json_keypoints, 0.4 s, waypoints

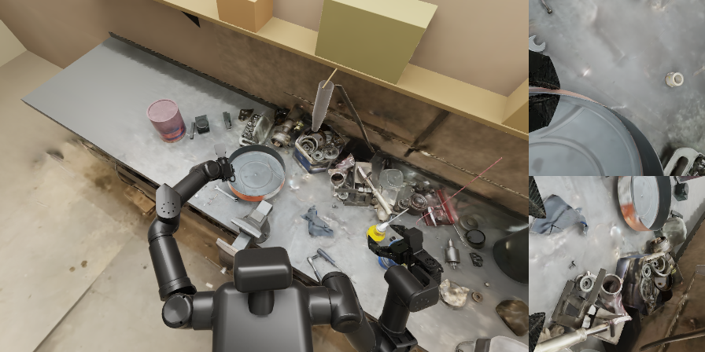R 267 -453 283, 77 26 -58, 36 -93 5, 95. L 657 167 83, 42 9 -90, 18 -98 -1, 4. Camera -48 -15 1302, 49 -1 -87, -4 -100 -1
{"right": {"points": [175.0, -484.9, 352.5, 246.9, -399.6, 280.2, 287.8, -506.5, 285.6]}, "left": {"points": [605.9, 156.3, 191.0, 658.9, 154.8, 82.6, 654.5, 178.7, 82.9]}}

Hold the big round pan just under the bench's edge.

{"left": {"points": [571.8, 310.6, 202.0, 625.6, 309.5, 94.3, 622.1, 329.2, 94.2]}}
